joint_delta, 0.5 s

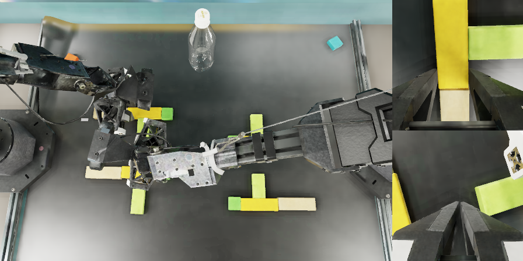R joints 6 47 -26 -26 51 31, 9 142 19, 31 36 -88, 94 -24 23, 0. L joints 23 1 48 -13 27 35, 103 172 19, 0 -27 -96, -100 1 0, 27. Camera -134 0 704, 27 1 -96, 2 -100 -1

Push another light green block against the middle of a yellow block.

R507486494498495501500 L500500500500500500491
